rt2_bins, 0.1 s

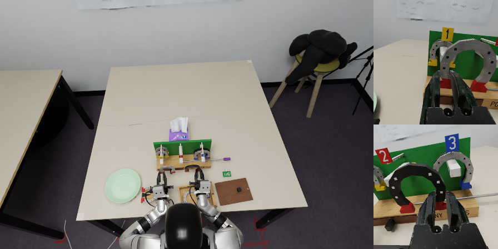R 339 -76 120, 100 0 2, 0 -99 -16, 12. L 334 111 127, 99 1 12, 0 -100 10, 14. Camera -88 2 1150, 57 -3 -82, -7 -100 -1

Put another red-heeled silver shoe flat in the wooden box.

0 130 138 129 128 129 128 255 129 139 132 128 128 128 255
